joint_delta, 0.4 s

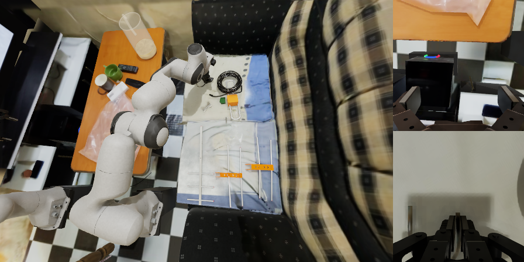R joints -15 67 -12 -58 11 133 -38, 751 -578 101, 13 -9 -99, -54 -84 1, 7. L joints 0 -42 1 -153 1 112 44, 329 277 413, 0 0 -100, -100 -2 0, 85. Camera 144 -641 1034, 28 11 -95, 3 -99 -11

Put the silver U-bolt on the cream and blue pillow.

R496491505491501509490512
